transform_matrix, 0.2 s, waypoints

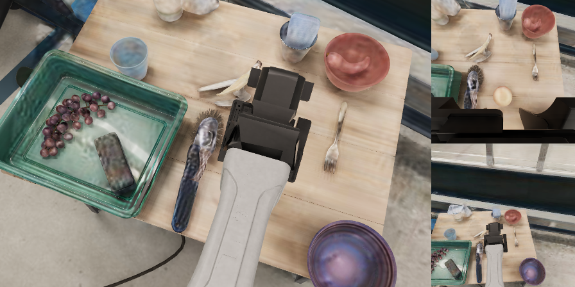R 383 3 136, 44 1 -90, 1 -100 0, 74. Camera 148 1 756, 37 12 -92, 31 -95 0
matrix: 0.897 0.012 0.441 0.383 0.011 -1.000 0.005 0.003 0.441 0.000 -0.897 0.136; gripper: 0.074

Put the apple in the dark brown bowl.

matrix: 0.898 0.004 0.439 0.402 0.006 -1.000 -0.005 0.004 0.439 0.007 -0.898 0.098
